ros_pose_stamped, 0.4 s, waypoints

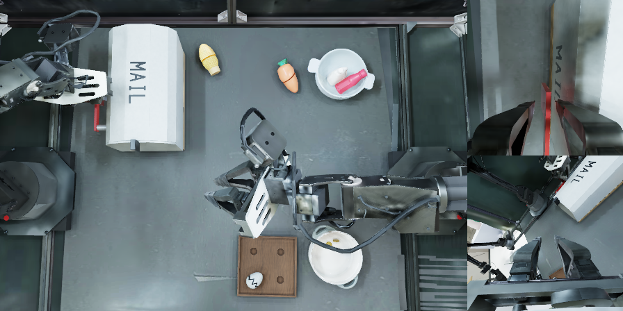R 0 26 279, 8 84 -53, 67 -44 -60, 26. L 202 291 117, 17 -14 -98, 3 -99 14, 22. Camera -8 0 851, 11 -1 -99, 0 -100 1
right_pose: {position: {x: -0.0003, y: 0.0262, z: 0.2790}, orientation: {x: -0.822, y: -0.297, z: -0.207, w: 0.439}}
right_gripper: {position: 0.0261}
left_pose: {position: {x: 0.2020, y: 0.2914, z: 0.1168}, orientation: {x: 0.994, y: 0.019, z: 0.083, w: 0.071}}
left_gripper: {position: 0.0222}

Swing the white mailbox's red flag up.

right_pose: {position: {x: -0.0002, y: 0.0261, z: 0.2788}, orientation: {x: -0.822, y: -0.297, z: -0.207, w: 0.439}}
right_gripper: {position: 0.0264}
left_pose: {position: {x: 0.2020, y: 0.2918, z: 0.1164}, orientation: {x: 0.994, y: 0.019, z: 0.083, w: 0.071}}
left_gripper: {position: 0.0008}
